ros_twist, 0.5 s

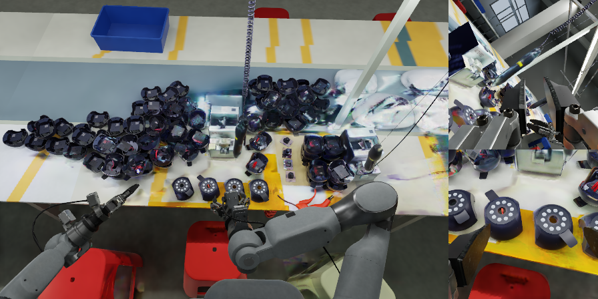R 432 39 163, 73 15 -67, 19 -98 -1, 89. L 425 350 236, 65 -74 15, -41 -19 89, 18. Camera 64 43 1148, 49 1 -87, 3 -100 0

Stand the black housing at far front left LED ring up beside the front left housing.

right_twist: {linear: {x: -0.010, y: -0.036, z: 0.004}, angular: {x: 0.01, y: -0.01, z: -0.01}}
right_gripper: {position: 0.089}
left_twist: {linear: {x: 0.000, y: 0.000, z: 0.000}, angular: {x: 0.00, y: 0.00, z: 0.00}}
left_gripper: {position: 0.018}
